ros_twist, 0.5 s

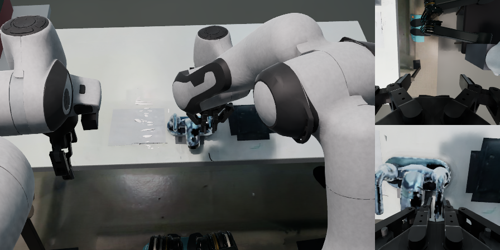R 595 -66 57, 0 -1 -100, 4 -100 1, 17. L 327 248 301, 0 -2 -100, -100 -2 0, 85. Camera -266 55 1066, 65 -5 -76, -7 -100 0

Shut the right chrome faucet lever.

right_twist: {linear: {x: -0.003, y: -0.013, z: 0.000}, angular: {x: -0.01, y: -0.01, z: -0.03}}
right_gripper: {position: 0.017}
left_twist: {linear: {x: 0.000, y: 0.000, z: 0.000}, angular: {x: 0.00, y: 0.00, z: 0.00}}
left_gripper: {position: 0.085}
